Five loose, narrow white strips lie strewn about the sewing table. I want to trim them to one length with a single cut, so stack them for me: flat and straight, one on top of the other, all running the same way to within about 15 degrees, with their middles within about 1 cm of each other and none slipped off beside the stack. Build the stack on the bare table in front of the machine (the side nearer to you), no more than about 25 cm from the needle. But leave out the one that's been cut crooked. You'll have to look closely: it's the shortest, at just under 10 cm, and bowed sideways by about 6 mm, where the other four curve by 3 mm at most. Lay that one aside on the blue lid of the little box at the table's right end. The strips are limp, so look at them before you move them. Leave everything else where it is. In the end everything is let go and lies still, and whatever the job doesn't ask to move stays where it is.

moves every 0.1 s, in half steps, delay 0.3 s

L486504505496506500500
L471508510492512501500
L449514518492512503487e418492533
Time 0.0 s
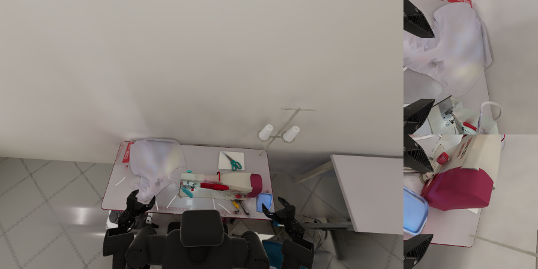C561 R612781292473558577594500533108e582745171 L422781301525559576595501468109e425743173

L440520521494510504487e418484533
L433526520492508505479
L437528517492508503485
L438524521494506504480
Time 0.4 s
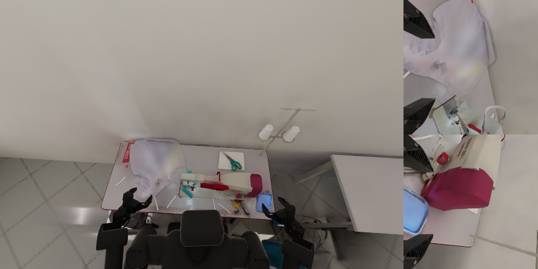C561 R612781292473558577594500533108e582745171 L416783304531563571592500460104e414743178

L438526521494506504486
L440524523494508504481
L442526521494506502487
L442528521494506502482
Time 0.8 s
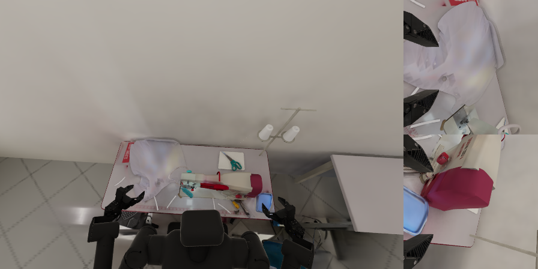C561 R612781292473558577594500533108e582745171 L403789307533567566589500455080e402741185

L442528521494508502487
L442528521496508504484
L442528521496506504490
L441530519494506502489
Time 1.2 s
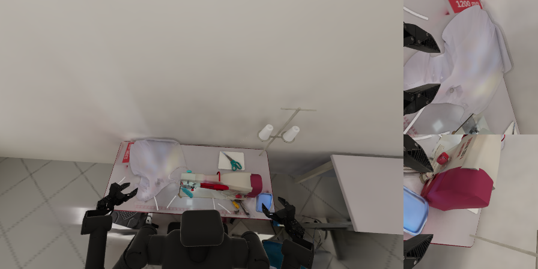C561 R612781292473558577594500533108e582745171 L391794311535571561587500450060e393740192

L442528521494506502493
L442530521494506504494
L442530521494508504500
L443530519494508502500
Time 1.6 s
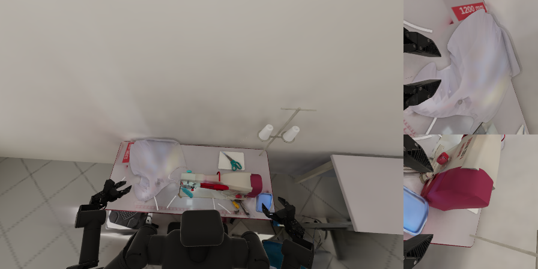C561 R612781292473558577594500533108e582745171 L379800315537574557584500446045e387738201

L441530519494506504500
L441532519494506504500
L444532521494508504500
L467520513496504502500
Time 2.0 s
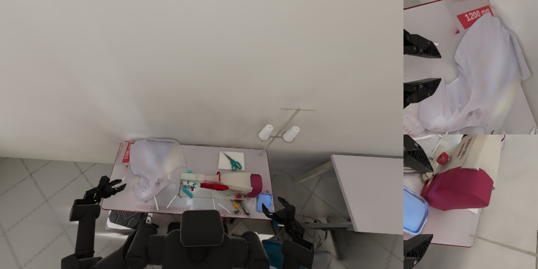C561 R612781292473558577594500533108e582745171 L368806319538577552581500441041e381736212

L471518510496502502500
L469522511496506502500
L465520513496506504500
L479512510
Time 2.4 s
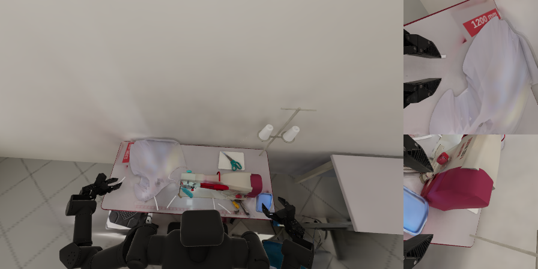C561 R612781292473558577594500533108e582745171 L359811322538579548578500437041e378734222

L485510507
L486512505498502502500
L484512505496504502500
L487508507
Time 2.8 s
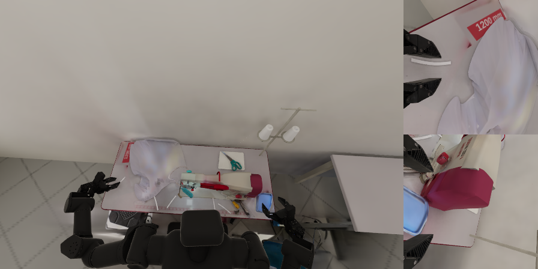C561 R612781292473558577594500533108e582745171 L353815324538581545576500435041e377734230

L489506507
L492506505500502502500
L494506504
L494508504
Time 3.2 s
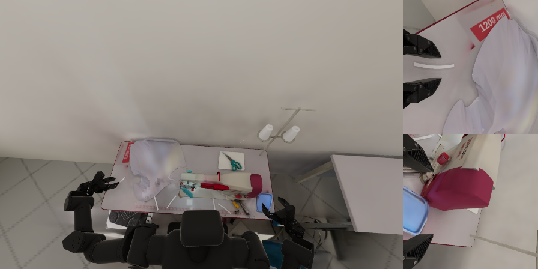C561 R612781292473558577594500533108e582745171 L351817325538582543575500434041e377735235

L492508503498502500500
L496504502
L498500504
hold
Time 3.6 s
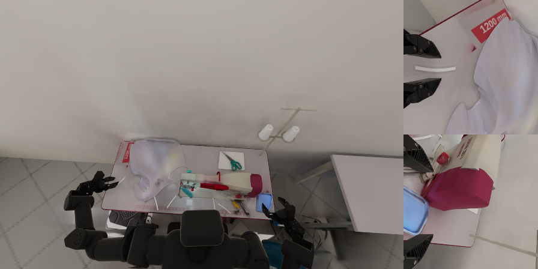C561 R612781292473558577594500533108e582745171 L349819325538583542574500433041e378736238

hold
hold
hold
L508516505
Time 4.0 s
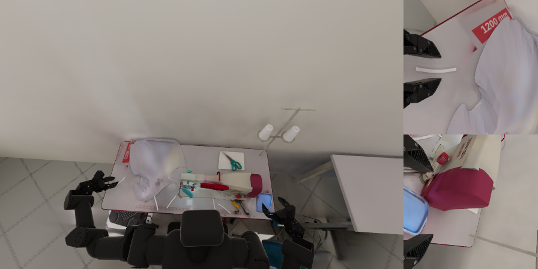C561 R612781292473558577594500533108e582745171 L349819326538583541574500432041e378737240

L517532511
L517532511500500500486
L511524509500500500486
L507518507502500500487
L504516506502500500493
L502514504
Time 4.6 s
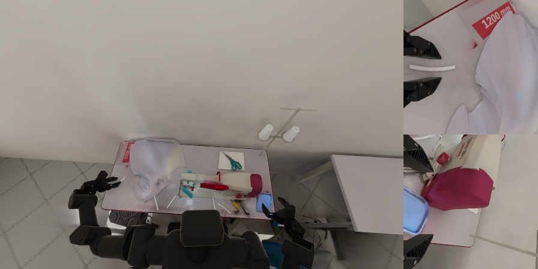C561 R612781292473558577594500533108e582745171 L351825327538583541573500432034e380739242

L500510504
L500508502
L500506502
L500504502500500500476
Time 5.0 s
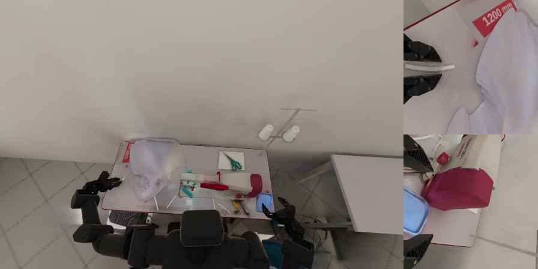C561 R612781292473558577594500533108e582745171 L352828327538583541573500432025e382741244

L498502500500500500476
L500502498500500500485
L500502498500500500492
L500502498498500500492
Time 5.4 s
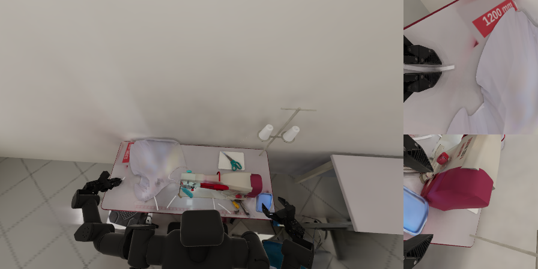C561 R612781292473558577594500533108e582745171 L352829328538582541573500432012e382742245

L500502498498500500492
L500480498
L500456498
L496434502
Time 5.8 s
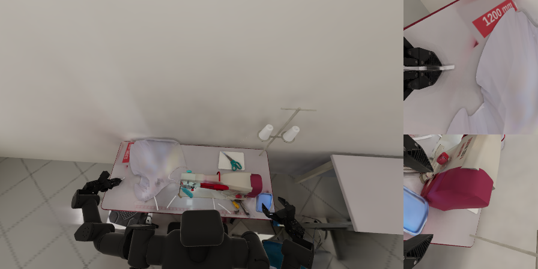C561 R612781292473558577594500533108e582745171 L352829328539582541573500432009e382741245

L498428502
L498456500
L498486500
hold
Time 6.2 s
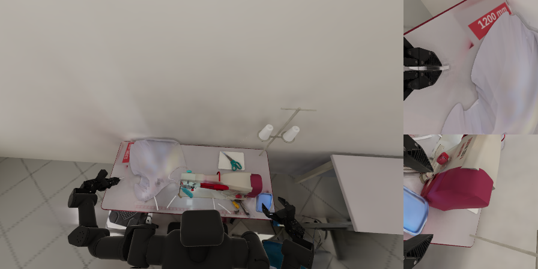C561 R612781292473558577594500533108e582745171 L353820328539583541573499432009e379738240

L500496502
L500496502
L500496504
L500496504
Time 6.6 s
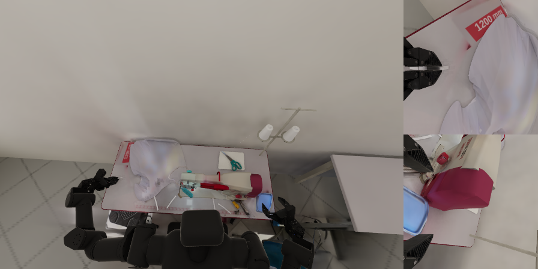C561 R612781292473558577594500533108e582745171 L352816327538583540573499432009e377735237

L500496502
L500496502
hold
hold
hold
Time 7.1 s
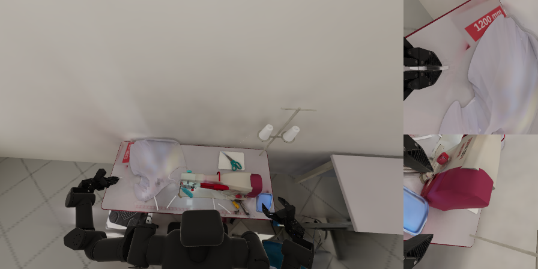C561 R612781292473558577594500533108e582745171 L353816328539583541573500432009e377735237

L500478500
L500454500
L515452487
L532464471
L539472463
L539472465
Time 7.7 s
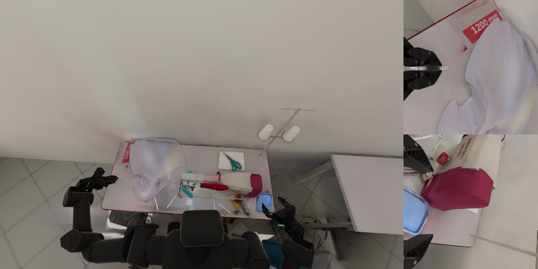C561 R612781292473558577594500533108e582745171 L352811328538583541573500432009e376733235

L539470465
L539470465
L539468467
L539468467
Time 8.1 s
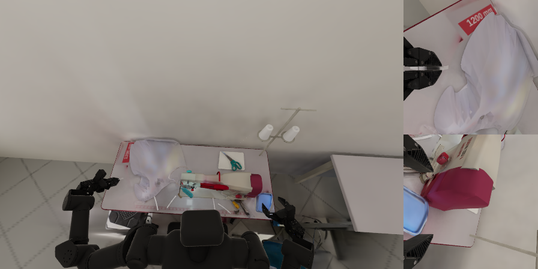C561 R612781292473558577594500533108e582745171 L361803322538583541573500432009e376730222

L522482480
L507496491
hold
hold
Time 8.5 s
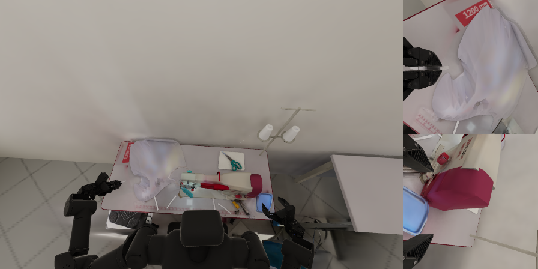C561 R612781292473558577594500533108e582745171 L368797316538583541573500432009e378731213

hold
L524506502500508502492e500500500
L593520512502530504492e495492506
L687540508504556504492e487482517
L769550475506576496492e484474525
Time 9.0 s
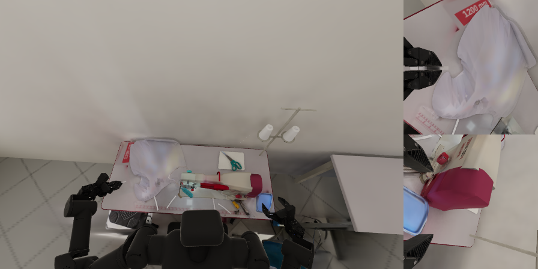C561 R612781292473558577594500533108e582745171 L369797315539583541573500431009e378730212

L820546419504584482492e482472530
L697526429501548486492e489484517
L688508398498544478492e491484517
L733486360499552468492e488480525
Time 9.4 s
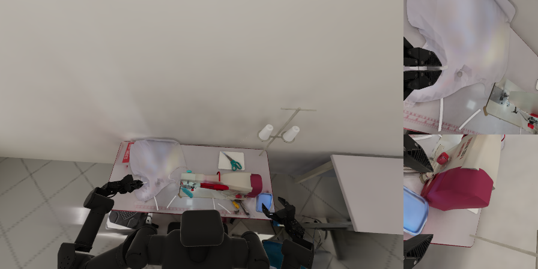C561 R612781292473558577594500533108e582745171 L411803314553581526538505408009e376727216

L727468334495550462492e490482523
L635470384494530474492e495488514
L552486449495512490492e499496506
L511496487
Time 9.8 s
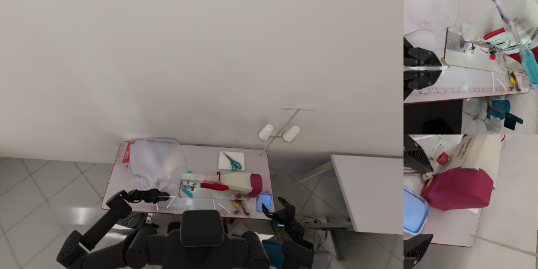C561 R612781292473558577594500533108e582745171 L456803292573568504504502400009e374723220

hold
hold
hold
hold
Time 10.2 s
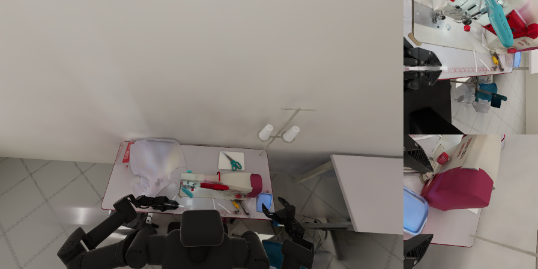C561 R612781292473558577594500533108e582745171 L468800281578563496495500400009e373722222

L518516498
L534532499
L538540497
L538540499
L538538503
L540538503
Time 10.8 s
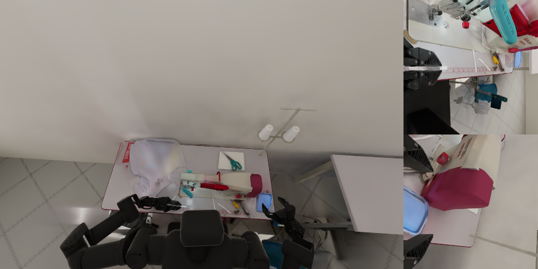C561 R612781292473558577594500533108e582745171 L472804280578563496495500400009e373724226

L536542503
L534544501
L524536502
L516526501
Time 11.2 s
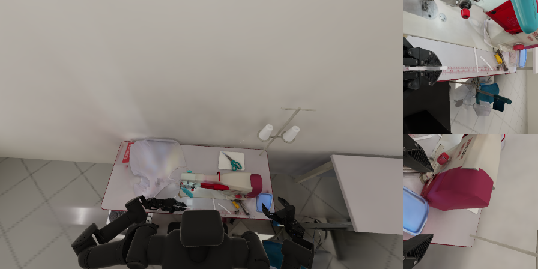C561 R612781292473558577594500533108e582745171 L480813280578563495494500400009e378735226

L510522501
L512522501
L512520501
L510520501
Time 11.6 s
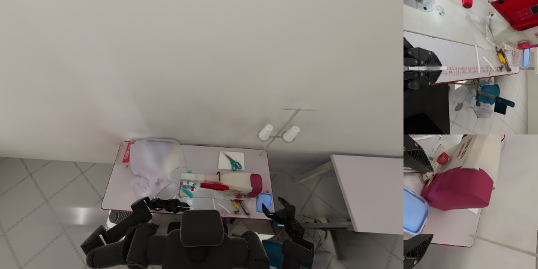C561 R612781292473558577594500533108e582745171 L485820280578563496494500400009e383744225

L508520501
L508520501
L504516500
L502510500
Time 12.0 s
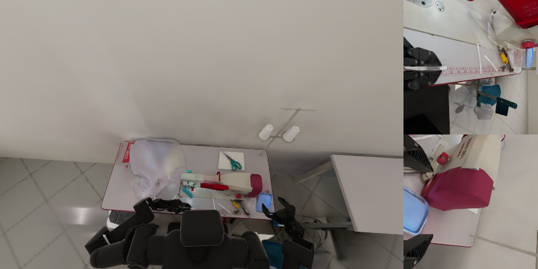C561 R612781292473558577594500533108e582745171 L487824280578563496494500400009e385747224

L500506502500500500516
L500502502500500500516
L500502500500500500513
L500502500500500500505
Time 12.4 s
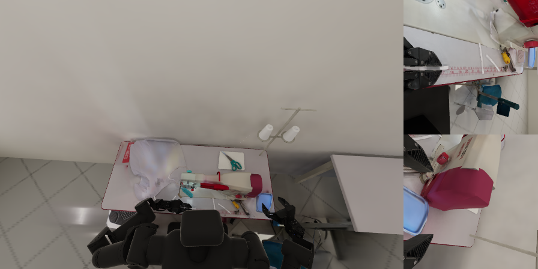C561 R612781292473558577594500533108e582745171 L488826280578563496494500400010e387749224

hold
hold
hold
hold
